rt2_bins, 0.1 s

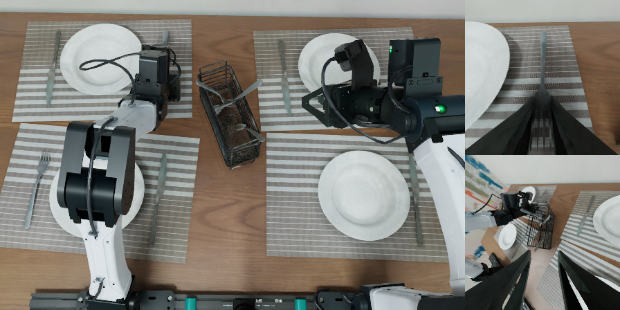R 360 -113 281, 43 61 -67, 44 -78 -44, 39. L 545 211 29, 72 3 -70, 2 -100 -2, 24. Camera 28 50 907, 34 -2 -94, 1 -100 2

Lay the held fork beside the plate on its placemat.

0 128 128 128 128 128 128 144 128 128 128 128 127 128 255
